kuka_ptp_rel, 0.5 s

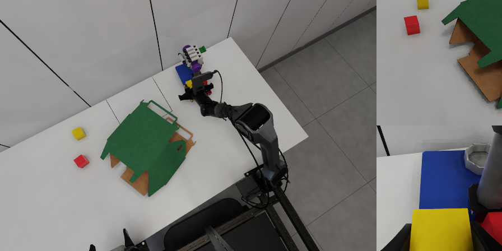R joints 13 123 -62 38 -27 -24, 523 -258 72, 83 -11 -54, -13 -99 -1, 40. L joints 1 -1 -30 -4 67 6, 102 291 247, 84 -7 -54, -10 -99 -3, 100. Camera 79 19 1038, 27 -16 -95, -51 -86 0

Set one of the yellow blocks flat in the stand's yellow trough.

R: PTP_REL {A1 0.08, A2 1.27, A3 0.32, A4 -1.73, A5 -1.30, A6 2.00}
R: GRIP(0.0)
